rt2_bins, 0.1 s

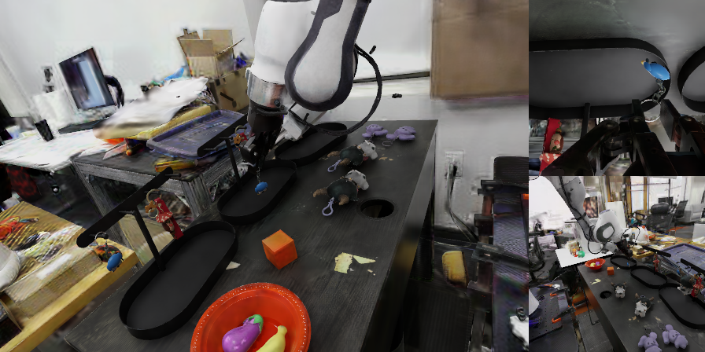R 646 33 142, 43 3 -90, 1 100 3, 23. Camera 243 539 449, 54 -70 -46, -84 -50 -22

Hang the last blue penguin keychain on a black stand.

0 131 129 133 128 117 129 255
